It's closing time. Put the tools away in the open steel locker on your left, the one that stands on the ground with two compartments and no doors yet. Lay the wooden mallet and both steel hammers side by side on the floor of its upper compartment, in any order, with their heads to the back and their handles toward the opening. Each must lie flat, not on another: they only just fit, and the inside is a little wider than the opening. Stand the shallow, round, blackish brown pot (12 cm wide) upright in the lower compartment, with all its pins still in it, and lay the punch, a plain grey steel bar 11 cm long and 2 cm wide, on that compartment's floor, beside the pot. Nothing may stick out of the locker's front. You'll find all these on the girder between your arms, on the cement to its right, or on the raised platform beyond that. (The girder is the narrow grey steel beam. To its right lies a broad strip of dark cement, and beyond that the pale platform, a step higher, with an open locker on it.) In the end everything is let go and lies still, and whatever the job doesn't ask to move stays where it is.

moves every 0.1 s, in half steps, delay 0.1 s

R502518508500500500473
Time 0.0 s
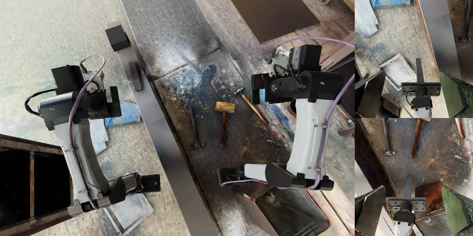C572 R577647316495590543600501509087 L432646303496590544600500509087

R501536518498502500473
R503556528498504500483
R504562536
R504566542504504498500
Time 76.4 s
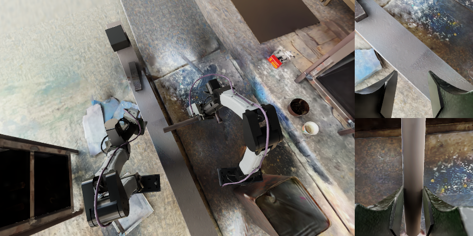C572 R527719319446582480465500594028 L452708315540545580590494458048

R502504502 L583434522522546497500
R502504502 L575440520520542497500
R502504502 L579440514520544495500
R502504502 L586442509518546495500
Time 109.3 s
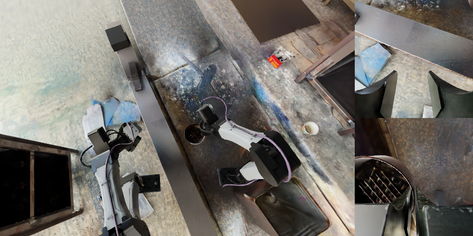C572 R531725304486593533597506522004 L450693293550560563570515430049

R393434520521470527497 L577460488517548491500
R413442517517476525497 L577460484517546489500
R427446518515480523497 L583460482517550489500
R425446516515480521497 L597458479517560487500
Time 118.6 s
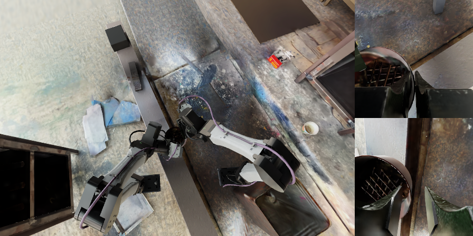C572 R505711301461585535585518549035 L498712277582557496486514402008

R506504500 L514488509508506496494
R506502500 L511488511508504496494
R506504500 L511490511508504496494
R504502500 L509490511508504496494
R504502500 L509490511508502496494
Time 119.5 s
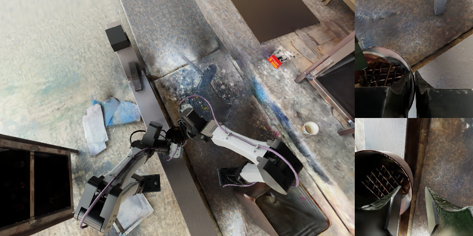C572 R507708300462586535584517551035 L499712277582557496485516403008

R569440518500522492500 L477510511
R557464511499518490500 L480510505
R563488515501522486500 L466516504500496496494
R573506520503528484500 L454522506500494496494
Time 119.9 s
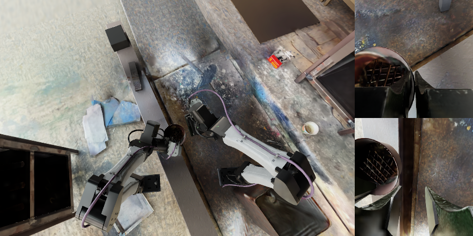C572 R515699302465585539588517544035 L497712280582557500487520403008

R589522527505538482500 L435528513500488494494
R597538525505542480500 L430536506498488494494
R595554521503544480500 L430536506498484494494
R589558523505546480500 L434534506498480494494
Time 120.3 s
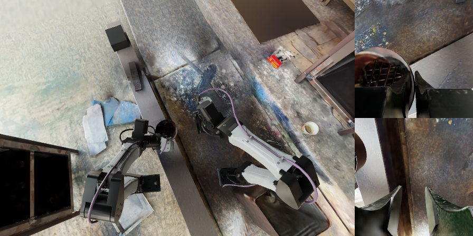C572 R526701305476587544595510531035 L486715288582556512498524403008

R585556529509548482500 L437532511498474494494
R578552534513548485500 L439530517500468494494
R578552538515548485500 L439526523500462496494
R578554536515548485500 L436524527500456496494
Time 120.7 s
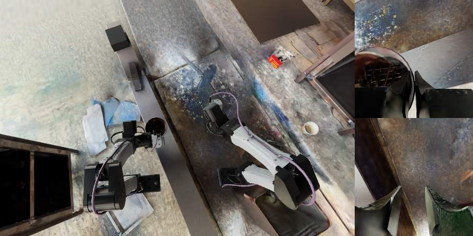C572 R540709307493588547599501511035 L474720294578556527514526404008

R580558534513548483500 L433522526496452496494
R583562530513548483500 L427524524494446496494
R583560528513548483500 L423524524492444496494
R585560527515548481500 L421522522492442496494
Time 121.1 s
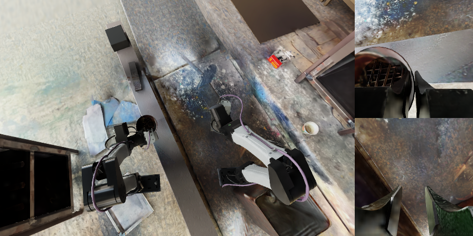C572 R551718310510586549599494490035 L463721300570554546537528411008

R585556527515548481500 L417518522490442495494
R587556525517548481500 L415514522492442496494
R589552521517548481500 L411518517490442495494
R591552519517548481500 L409524513490442495494
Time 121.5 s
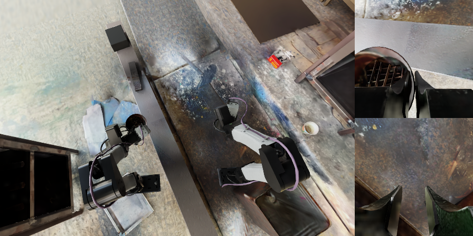C572 R564726312527584548595487470035 L450722305556554563560526424008

R591550517517548481500 L407530507488442497494
R591550513517548479500 L407532507490442497494
R592548509517548479500 L405530507492442498494
R594546507517548477500 L402528507494442500494
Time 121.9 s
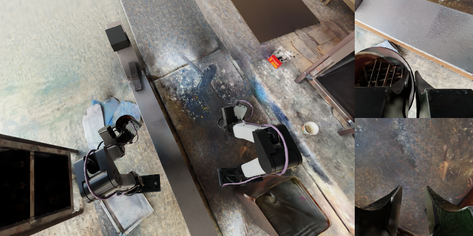C572 R576734313542580544585482450035 L437726308539556573578522442008

R594544505519548477500 L398524507494444500494
R596544501519548477500 L395520510496444502494
R596542497519548477500 L391518512498444502494
R596542495519548477500 L389516514500444504494
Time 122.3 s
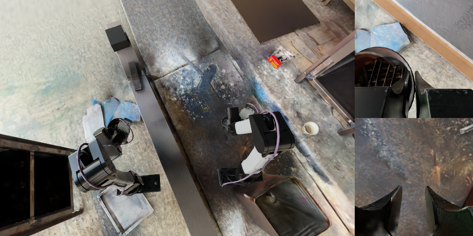C572 R589742314557574536571479432035 L424731309521559578591518462007

R594540495519548477500 L387516510500444504494
R594538497519546475500 L386516506500444504494
R594534503521546475500 L386516500500444504494
R596532503521546475500 L386518496500442504494
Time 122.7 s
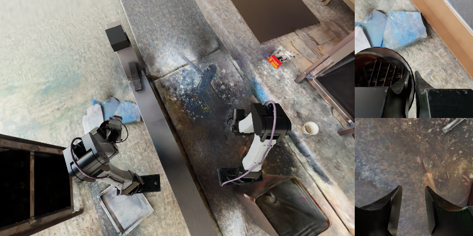C572 R602750311568568525553478418035 L410734310502560580597517484007

R594534497521544475500 L388520488500442502494
R595536489519544475500 L389522482500442502494
R593536483517544475500 L389522474502440504494
R591536481517544475500 L390522468502440506494
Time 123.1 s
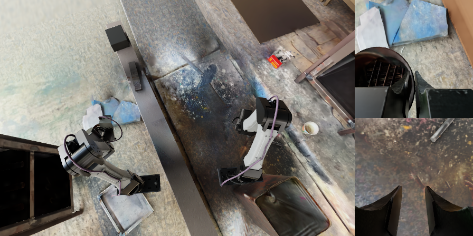C572 R616756311577562515534481408035 L396738310484562577598516508007

R591536481517542473500 L394524460502440506494
R589538475515542473500 L394522456502440506494
R588538469513542475500 L397520448502440508494
R586536467513542475500 L399520445502440508494
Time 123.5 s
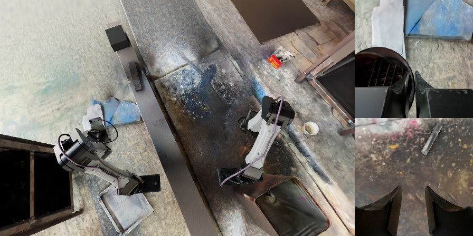C572 R629763310583555504514486402035 L383744305465562570593516532007

R584536464513542475500 L403520437503440510494
R582540460513540475500 L406520431503440510494
R578542456511540477500 L410518425503440510494
R575542454511538477500 L412516423503440510494
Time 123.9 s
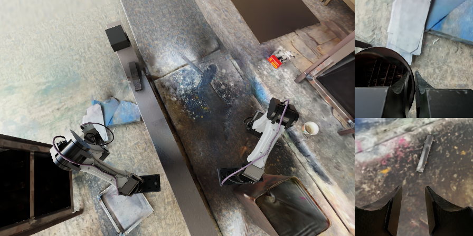C572 R643768308587548492495493400035 L371749298449562560583517553007

R554530459509532480500 L416514421505442512494
R534522464505524482500 L420516416505442512494
R520518467503520486500 L425516410503440512494
R516520469503518486500 L427514408503440512494
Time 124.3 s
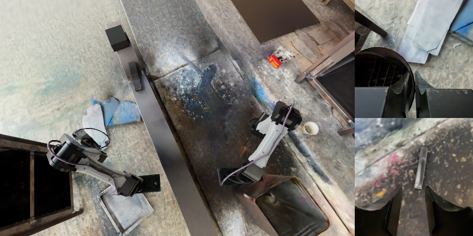C572 R653772305588544484483499401035 L361753288436560547568517571007

R516522465501518488500 L427512408505440512494
R516524461501518488500 L429512404505440512494
R514524461501518490500 L437514405503442512494
R512522465501516490500 L449512411503448512494
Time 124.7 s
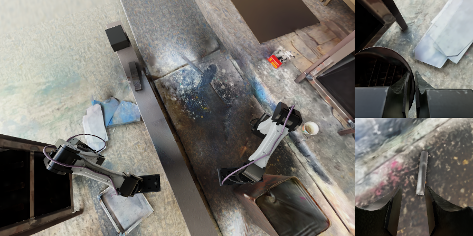C572 R656773305589542481479501402035 L351757277425558531549517585007

R508520466501516490500 L458508424501454510494
R504520468499514490500 L466506432501460510494
R502520466499514490500 L469502438501464510494
R500518466498514492500 L475504443500468508494
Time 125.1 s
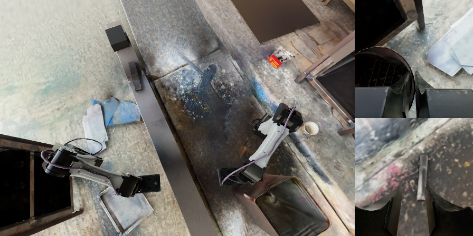C572 R658774304589541480476503403035 L346759270419556520534517592007

R500518466498514492500 L481504447500470508494
R500516468498512492500 L483504451500472508494
R498518468496512492500 L485502451500474506494
R496520466496512492500 L487502451500474506494
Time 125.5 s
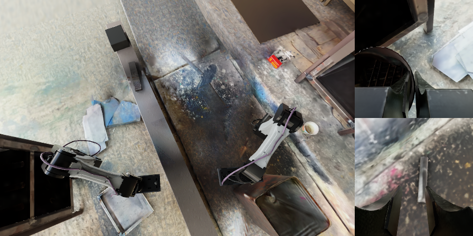C572 R660775304589540479475505403035 L343760266417555514527516595007

R496520466496512494500 L485502451498474506494
R496518466496512494500 L488504455498478506494
R496516468496512494500 L494504462498480504494
R494516470496510494500 L500504464498482504494
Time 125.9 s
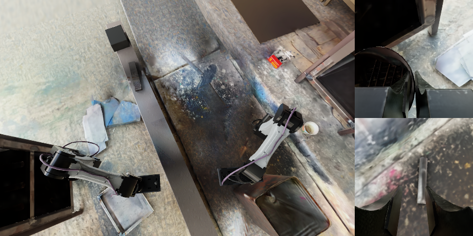C572 R660775303589540478474505404035 L341760264416554511523516596007

R492518470496510494500 L500502466496484504494
R492518468496510494500 L500502466496484504494
R491514472496510494500 L500502468496484504494
R497506482498506496500 L500500470498486504494
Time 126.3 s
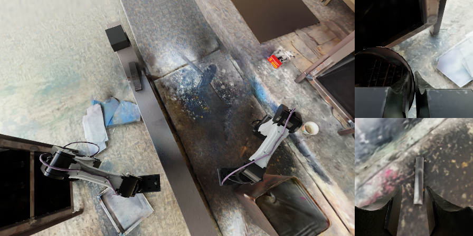C572 R659777301589539475472503404035 L341760263416553509520516597007

R502496494500504496500 L499498480498490504494
R502496500 L501498488
L504500496
L506504498
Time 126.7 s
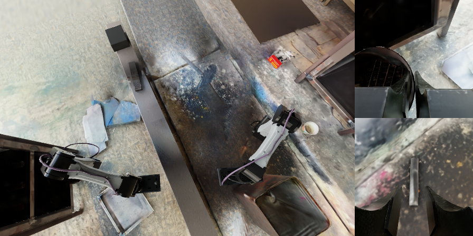C572 R659777299589537473469504405035 L340760260414551504515518597007

L508504500
L508504502
L504504502
hold
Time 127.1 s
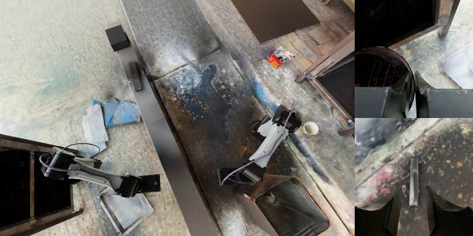C572 R659777299589537473469504405035 L341760259414552503514518597007

hold
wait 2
R502522502500500500515 L494502498
R504542502502500502515 L486504491
R502550500500500502509 L475508481
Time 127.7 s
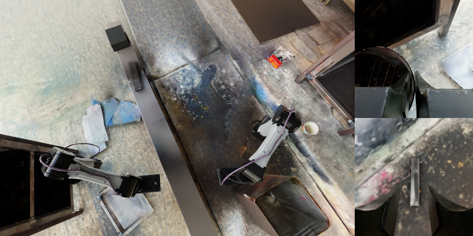C572 R660778300589537473469505405045 L341760259414552503514518597007

R498546492 L461510472
R500536494 L446512463502504502494
R502530498 L442516461500508500494
R502528498 L438520459500510500494
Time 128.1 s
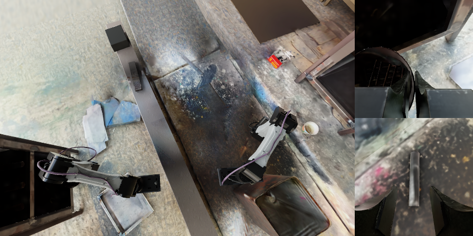C572 R660785300589537472469504405050 L335761253413550500510517598007

R500528498 L436524459498512498494
R500528496 L434526460498514498494
R500528496 L434526460498514496494
R500528498 L434526464498514496494
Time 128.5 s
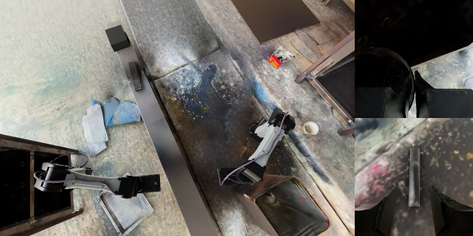C572 R660789300589537472469504405050 L324764244412548500508516598007

R500528498 L434526468498514496494
R500524498 L433526474498514496494
R500520498 L433526478498514496494
R500514498 L437528481498512494494
